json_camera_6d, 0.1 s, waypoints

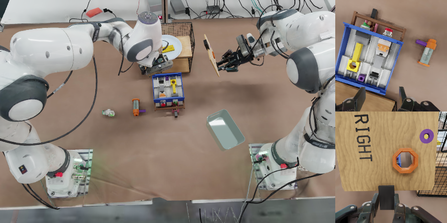R 272 -239 1066, -84 30 46, -8 -90 43, 27. L -66 -195 1005, 1 37 93, -91 39 -14, 54. Camera 1055, -1 -40 -91
{"right": {"position": [0.272, -0.239, 1.066], "rotation": [-0.537, -0.326, -0.778, -0.081, -0.898, 0.432], "gripper": 0.027}, "left": {"position": [-0.066, -0.195, 1.005], "rotation": [0.411, 0.844, -0.345, -0.911, 0.387, -0.142], "gripper": 0.054}}

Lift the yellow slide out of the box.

{"right": {"position": [0.250, -0.265, 1.080], "rotation": [-0.326, -0.364, -0.872, -0.063, -0.912, 0.404], "gripper": 0.000}, "left": {"position": [-0.003, -0.207, 1.019], "rotation": [0.230, 0.891, -0.392, -0.973, 0.214, -0.086], "gripper": 0.054}}
